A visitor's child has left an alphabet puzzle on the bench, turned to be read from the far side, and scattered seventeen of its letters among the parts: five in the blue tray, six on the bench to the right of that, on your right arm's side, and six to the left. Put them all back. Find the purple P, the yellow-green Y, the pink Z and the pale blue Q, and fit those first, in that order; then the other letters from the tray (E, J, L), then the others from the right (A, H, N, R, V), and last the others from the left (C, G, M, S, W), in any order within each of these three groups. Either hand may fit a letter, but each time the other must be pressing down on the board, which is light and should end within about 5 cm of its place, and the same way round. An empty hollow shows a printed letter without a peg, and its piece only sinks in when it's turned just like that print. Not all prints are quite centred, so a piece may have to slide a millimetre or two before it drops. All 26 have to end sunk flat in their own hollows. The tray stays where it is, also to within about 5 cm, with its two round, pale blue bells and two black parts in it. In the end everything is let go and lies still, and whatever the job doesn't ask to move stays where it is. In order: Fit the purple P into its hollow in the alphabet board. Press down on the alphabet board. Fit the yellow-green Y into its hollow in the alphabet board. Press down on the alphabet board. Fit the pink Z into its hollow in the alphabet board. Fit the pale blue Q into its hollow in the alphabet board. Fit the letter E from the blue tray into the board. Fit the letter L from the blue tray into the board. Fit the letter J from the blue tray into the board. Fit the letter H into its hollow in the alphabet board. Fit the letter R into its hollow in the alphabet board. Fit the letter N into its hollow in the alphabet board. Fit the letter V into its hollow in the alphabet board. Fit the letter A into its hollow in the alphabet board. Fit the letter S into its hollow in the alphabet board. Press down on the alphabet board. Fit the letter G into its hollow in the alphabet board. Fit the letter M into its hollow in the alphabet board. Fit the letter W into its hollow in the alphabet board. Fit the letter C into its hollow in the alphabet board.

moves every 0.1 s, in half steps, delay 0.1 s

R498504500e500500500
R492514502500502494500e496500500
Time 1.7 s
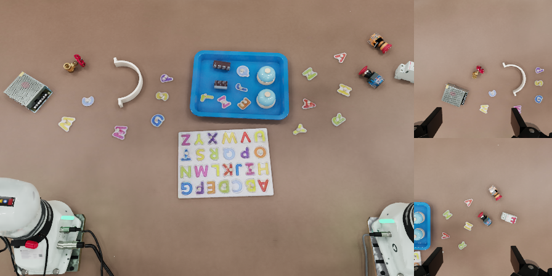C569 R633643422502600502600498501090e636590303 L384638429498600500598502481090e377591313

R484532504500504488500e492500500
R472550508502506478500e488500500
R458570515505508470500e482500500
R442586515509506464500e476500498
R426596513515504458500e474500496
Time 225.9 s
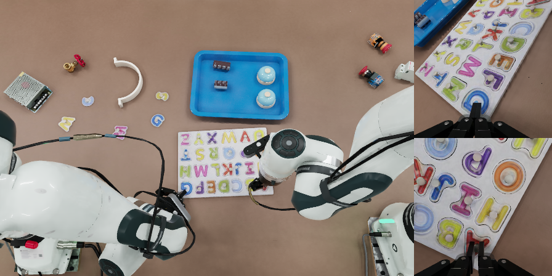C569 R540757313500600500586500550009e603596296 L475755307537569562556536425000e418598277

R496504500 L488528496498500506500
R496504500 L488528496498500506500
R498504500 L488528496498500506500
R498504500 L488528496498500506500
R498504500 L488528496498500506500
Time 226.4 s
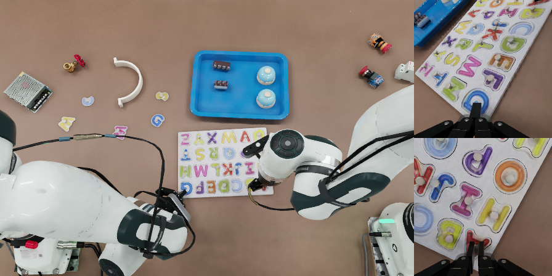C569 R540757313501600500586499550009e603597296 L475755307537569562556536425000e418598277

R498504500 L488528496498500506500
R498504500 L488528496498500506500
R498504500 L488528496498500506500
R498504500 L488528496498500506500
R498504500 L488528496498500506500
R498504500 L488528496498500506500
R498504500 L488528496498500506500
R498504500 L488528496498500506500
R498504500 L488528496498500506500
R498504500 L488528496498500506500
R498504500 L488528496498500506500
R498500500 L488528496498500506500
R500498500 L488528496498500506500
R500496500500500500517 L488528496498500506500
R500494500500500500517 L488528496498500506500
R500484500500500500517 L488528496498500506500
R502472500500500500507 L488528496498500506500
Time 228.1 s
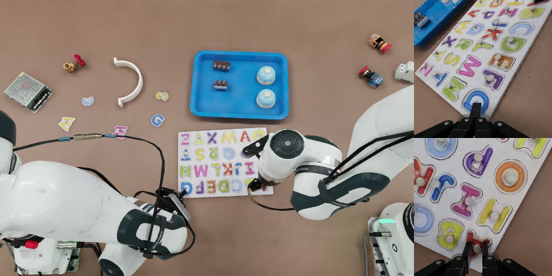C569 R539757313500600500586500550026e603596296 L475755307537569562556536425000e418598277

R504450498 L488528496498500506500
R508430498 L488528496498500506500
R512428494 L488528496498500506500
R518430492 L488528496498500506500
R522440490498484498500 L494512498498500506500
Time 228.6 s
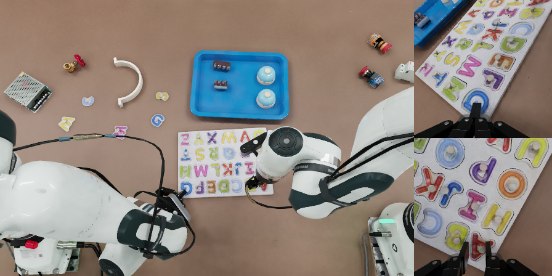C569 R536752314499600502586500551026e605595295 L475755307537569562556536425000e417598278

R526450486496468498500 L500494500498500506500
R530458482496454496500 L500476504484498512500
R534462479496448496500 L498458506472496518500
R538466477496446496500 L494446520460492525500
R540468475496444496500 L493432536454490525500
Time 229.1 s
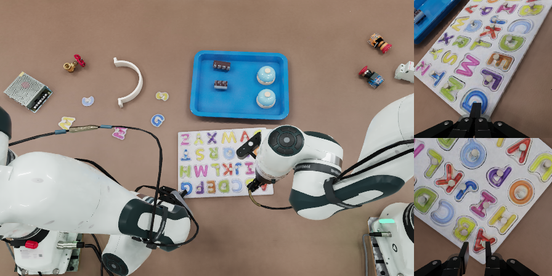C569 R536748312499600502568499573026e609593292 L475754307529580553554532422001e413596283

R540472477508458502500 L491430554454490523536
R540474477520472508500 L489434562454492521536
R538480481532482513475 L485448562454492519534
R538486479536490517475 L479462558454494519520
R536490483538494519475 L473472552454494519507
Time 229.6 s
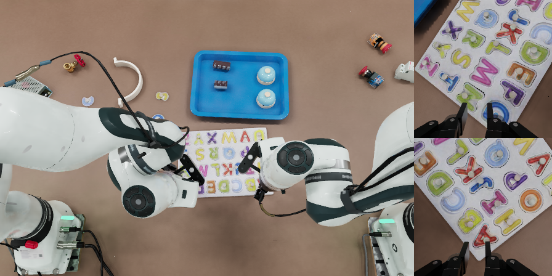C569 R538748309493599513555492583009e611592291 L476747319515594531557518420036e406592292

R530492493540494521492 L469478551452494521500
R524494502542494521500 L467478551450494521500
R518496504546494523500 L465478555446494521500
R510498508548494525500 L461478563456514519500
R502500516552494525500 L465476569466532515500
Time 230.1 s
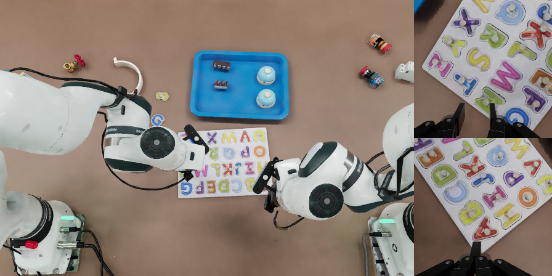C569 R542750307482593532553482583000e610592290 L472747329502599511559507420036e404592296

R492502516552494525500 L471476568476548508500
R488502512550494523500 L473480564484556504500
R490504510542494519500 L477486554490556500500
R494504512534496515500 L479490546492556500500
R498498514524498512500 L479492542494558500500
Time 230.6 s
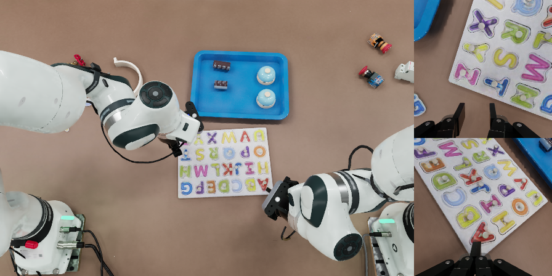C569 R541753307469578554553468578000e605594287 L467745344500600503531502405036e402592300

R500490516516500508500 L477494544494558500500
R498484518512500506500 L479494548494558502500
R496478518510500504500 L479496550494556502500
R496478518510500504500 L483496554494556500500
R496478516510500504500 L487496554494556500500
